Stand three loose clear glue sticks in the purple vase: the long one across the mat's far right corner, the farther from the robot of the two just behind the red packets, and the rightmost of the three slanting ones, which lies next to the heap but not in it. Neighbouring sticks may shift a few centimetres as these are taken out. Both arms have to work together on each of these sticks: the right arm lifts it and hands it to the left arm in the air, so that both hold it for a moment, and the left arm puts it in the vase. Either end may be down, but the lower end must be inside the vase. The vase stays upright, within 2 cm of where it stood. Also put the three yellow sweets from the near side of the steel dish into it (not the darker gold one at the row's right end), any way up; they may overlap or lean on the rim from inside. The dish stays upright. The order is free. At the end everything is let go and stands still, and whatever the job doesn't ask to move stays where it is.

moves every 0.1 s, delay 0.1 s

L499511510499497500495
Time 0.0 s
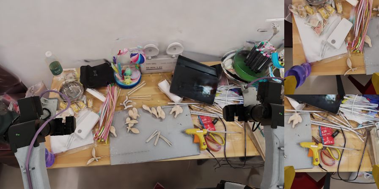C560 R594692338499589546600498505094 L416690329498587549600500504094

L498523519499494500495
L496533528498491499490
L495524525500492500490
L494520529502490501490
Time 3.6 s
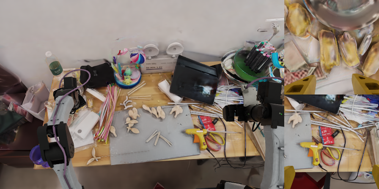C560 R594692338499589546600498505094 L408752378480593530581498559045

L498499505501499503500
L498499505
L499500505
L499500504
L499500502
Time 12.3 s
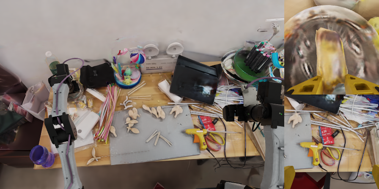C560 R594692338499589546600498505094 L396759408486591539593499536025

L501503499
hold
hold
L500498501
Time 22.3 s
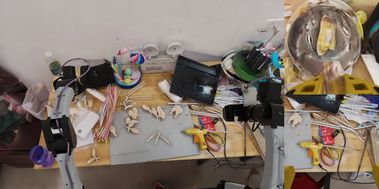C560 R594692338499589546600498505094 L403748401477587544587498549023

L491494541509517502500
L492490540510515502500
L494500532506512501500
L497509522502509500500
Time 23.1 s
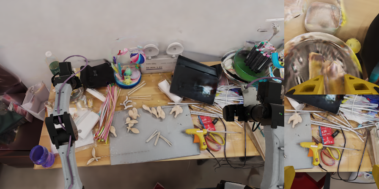C560 R594692338499589546600498505094 L399754415484585551595499532023

L500503506501502499500
L500505506501501498500
L500507506500501498500
L500507505
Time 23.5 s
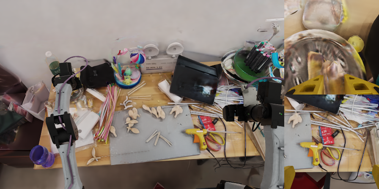C560 R594692338499589546600498505094 L399757415485586549595499531023

L500506504500501498500
L500503504
L500501505
L500499505
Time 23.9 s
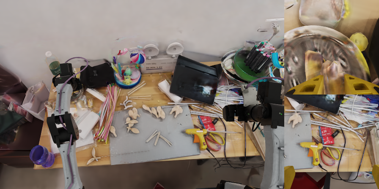C560 R594692338499589546600498505094 L399759414485587547595499531023

L499497506503501499500
L499497506503501499500
L500497506503501499500
L499497506503501499500
L499497506
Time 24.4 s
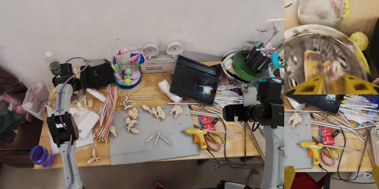C560 R594692338499589546600498505094 L399760414486587547595499531023

L499497506
L500497504
L500498502
hold
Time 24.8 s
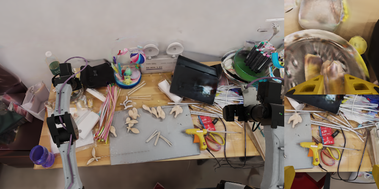C560 R594692338499589546600498505094 L399759415486586549595498530023

hold
hold
hold
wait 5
R500500500500500500460 L501501499499500500514
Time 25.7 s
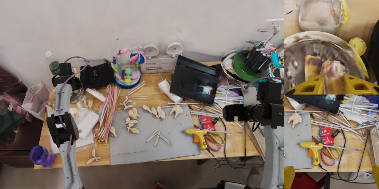C560 R594692338499589546600498505094 L399759416486586549595498530023

R500500500500500500460 L501500499499500500514
R500500500500500500460 L501500499499500500510
R500500500500500500462
R500500500500500500471
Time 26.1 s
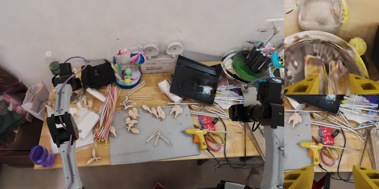C560 R594692338499589546600498505037 L399759416486586549595498530036

R500500500500500500489
hold
hold
L500503500
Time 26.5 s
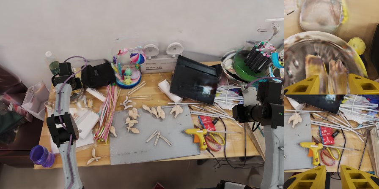C560 R594692338499589546600498505018 L399758416486586549595498530036

R492507507498507502500 L501499497
R484514514497514504500 L502493494
R478521521495521505500 L502488492
R477525525494525506500 L502481490
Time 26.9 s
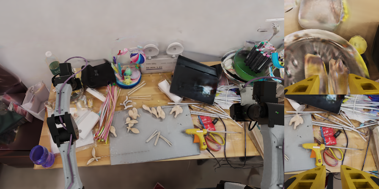C560 R591693339499590544600500500017 L399760415487587547595498530036

R480524526494529505500 L502467492504500500500
R482523525495531505500 L502463492504500500500
R482521524496531505500 L502459493505500501500
R481518525497531505500 L501457495506500501500
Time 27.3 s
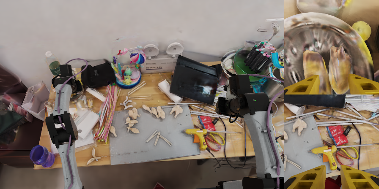C560 R582702346503594535597505478017 L400760411487589544595498530036

R480515526498531505500 L500460491505499501500
R479514527499530504500 L499462490505499501500
R479515526498530504500 L497464487504498500500
R479516525497530504500 L495465486504497500500
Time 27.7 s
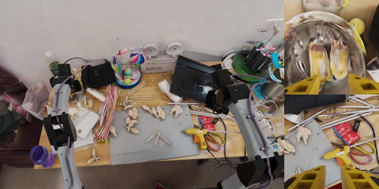C560 R574710353506596528588508453017 L400755408487589544595499530036

R479517524497530504500 L493468484503496500500
R479518520495529504500 L489471481503495500500
R479518518494529504500 L487474480502494500500
R479518518494529504500 L485475479502493500500
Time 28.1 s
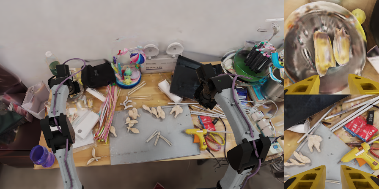C560 R567715361506597523575511434017 L400752403487590542595499531036

R478520516493529504500 L485475481503493500500
R477521514492528504500 L486476480502493500500
R476522513492527505500 L486476480503493501500
R475522512491527505500 L486477480503493501500
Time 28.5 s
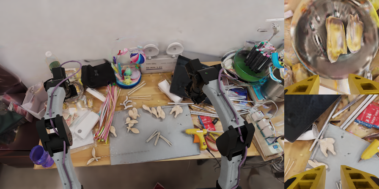C560 R558722371506598517552511415017 L397751396487591538593499535036

R475523511492527506500 L486479478502493501500
R474523510494527507500 L485480480502492501500
R476526507494527507500 L485484481503493502500
R476526507494527508500 L486487480503494502500
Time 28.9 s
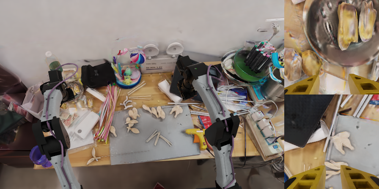C560 R550729378502599513528512405017 L394751389486593535592499539036

R476531510494523507500 L488490482504496502500
R478534508494519506500 L488490486506496503500
R483531503494513503500 L490488492507497503500
R486528500494508501500 L491486495507498503500
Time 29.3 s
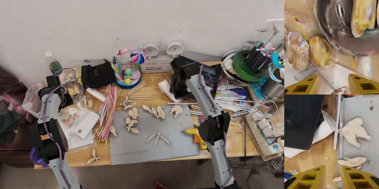C560 R543738383496599510507511401017 L392754382486594532591499542036

R489523502496505500500 L492484499507498503500
R491522502497503500500 L492483498506498503500
R493521498496502499500 L493483498506499503500
R494519497496501499500 L493483497506499503500
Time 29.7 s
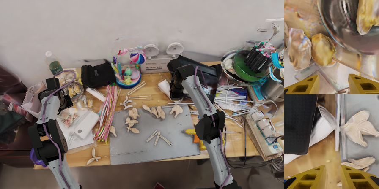C560 R540744385495599509501509400017 L392756381485593533590499543036

R494520496496500498500 L494483497505499503500
R495521496495500498500 L494483498505499503500
R495521495495500498500 L494483498505499503500
R496521495495500498500 L494484497505499502500
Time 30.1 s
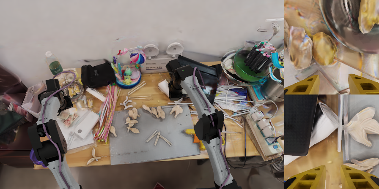C560 R539746386495599509501510400017 L391756381485593534590499543036

R496517495496500498500 L494483497505499502500
R497513495496500498500 L494482498505499502500
R497513493495500498500 L495481499505499502500
R498513492495500498500 L496481499505499502500
